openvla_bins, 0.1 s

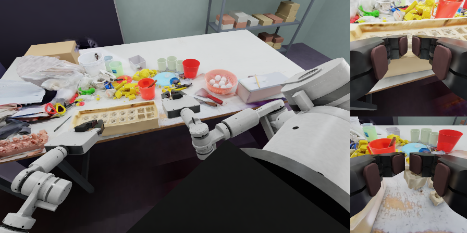R -29 -135 971, -25 -41 88, 97 -17 19, 13. L -410 32 894, 4 -34 94, 100 1 -3, 22. Base. Head -42 48. Camera 785, -1 -67 -74

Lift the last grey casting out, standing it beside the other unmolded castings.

129 131 131 128 127 128 33 128 128 128 128 128 128 54 128 128 128 128 128
